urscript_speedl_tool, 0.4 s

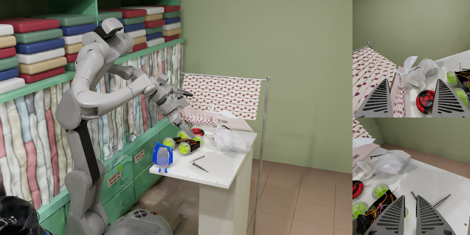R 77 705 1679, 60 79 16, 15 8 -98, 28. L 62 637 2025, 88 34 -33, -44 30 -85, 119. Camera 839, 0 34 94, 100 0 0

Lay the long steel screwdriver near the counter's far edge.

speedl(in_tool([-0.005, 0.099, 0.008, -0.38, -0.18, 0.33]), a=5) # right
rq_move(195) # right
speedl(in_tool([0.000, 0.000, 0.000, 0.00, 0.00, 0.00]), a=5) # left
rq_move(2) # left
